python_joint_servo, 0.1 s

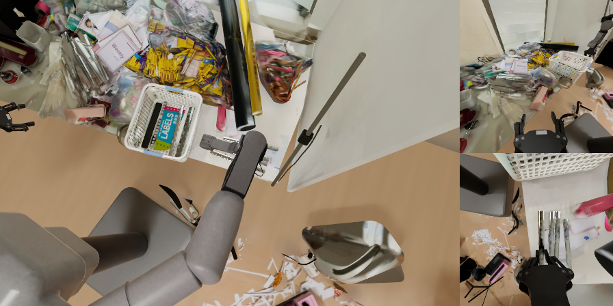R joints 85 26 -122 -42 31 -4 64, 550 -249 41, 0 11 -99, 98 21 2, 14. L joints 44 17 -57 -118 -13 25 -69, 266 424 150, 75 -33 -57, -39 -92 1, 70. Camera 358 -348 1064, 19 13 -97, 55 -83 -1
right.servo_j([1.489, 0.459, -2.134, -0.731, 0.535, -0.075, 1.113])
right.gripper.move(0.014)
left.servo_j([0.760, 0.301, -1.004, -2.066, -0.227, 0.445, -1.208])
left.gripper.move(0.070)

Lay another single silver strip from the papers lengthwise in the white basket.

right.servo_j([1.495, 0.466, -2.133, -0.742, 0.536, -0.068, 1.112])
right.gripper.move(0.000)
